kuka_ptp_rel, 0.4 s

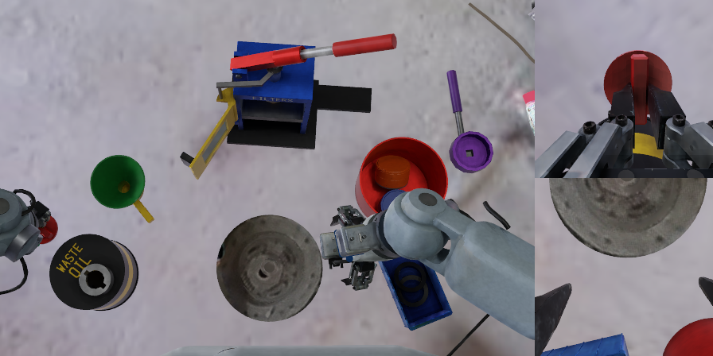R joints -51 43 -30 107 -21 -33 -55, 228 -103 104, -5 29 -96, 99 17 0, 101. L joints 78 -28 -8 -96 -126 9 -56, 278 451 92, 9 12 -99, 81 -59 0, 12. Camera 127 26 1329, 19 0 -98, 0 -100 0

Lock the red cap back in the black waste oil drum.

R: GRIP(101.4)
L: PTP_REL {A1 5.51, A2 4.85, A3 0.90, A4 -18.01, A5 11.65, A6 -14.77, A7 -9.63}
L: GRIP(0.0)
